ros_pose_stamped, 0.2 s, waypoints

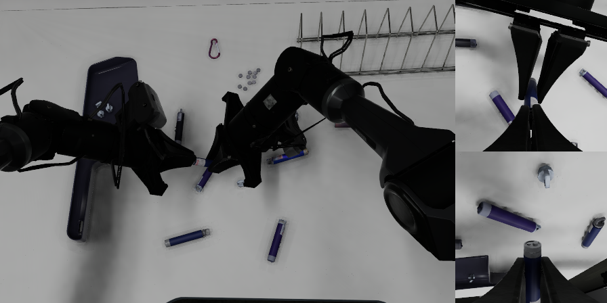R 340 71 69, -25 59 -77, -96 -24 12, 12. L 334 116 104, 11 -75 -66, -87 -39 29, 2. Camera 0 -18 863, 41 8 -91, 3 -100 -8
right_pose: {position: {x: 0.3400, y: 0.0714, z: 0.0695}, orientation: {x: -0.728, y: 0.596, z: 0.300, w: 0.160}}
right_gripper: {position: 0.0116}
left_pose: {position: {x: 0.3339, y: 0.1164, z: 0.1036}, orientation: {x: 0.793, y: -0.446, z: 0.255, w: 0.327}}
left_gripper: {position: 0.0025}

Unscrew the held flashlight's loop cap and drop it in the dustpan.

right_pose: {position: {x: 0.3393, y: 0.0735, z: 0.0707}, orientation: {x: -0.728, y: 0.594, z: 0.300, w: 0.162}}
right_gripper: {position: 0.0000}
left_pose: {position: {x: 0.3323, y: 0.1179, z: 0.1017}, orientation: {x: 0.844, y: -0.349, z: 0.207, w: 0.352}}
left_gripper: {position: 0.0000}
